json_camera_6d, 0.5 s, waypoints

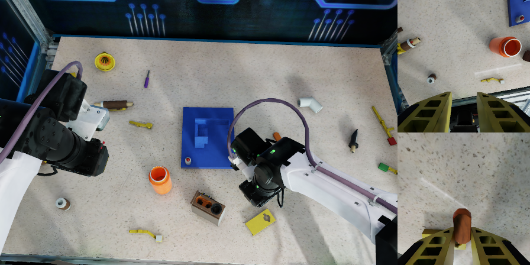R 152 158 786, 1 45 90, 80 -54 26, 15. L -220 58 623, 4 28 96, 97 22 -11, 26. Camera 826, 1 -43 -90
{"right": {"position": [0.152, 0.158, 0.786], "rotation": [-0.599, -0.715, 0.361, 0.801, -0.539, 0.261], "gripper": 0.015}, "left": {"position": [-0.220, 0.058, 0.623], "rotation": [0.242, -0.934, 0.263, 0.969, 0.221, -0.105], "gripper": 0.026}}

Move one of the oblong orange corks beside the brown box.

{"right": {"position": [0.149, 0.160, 0.793], "rotation": [-0.589, -0.737, 0.332, 0.808, -0.528, 0.262], "gripper": 0.000}, "left": {"position": [-0.220, 0.058, 0.623], "rotation": [0.242, -0.934, 0.264, 0.969, 0.221, -0.105], "gripper": 0.025}}
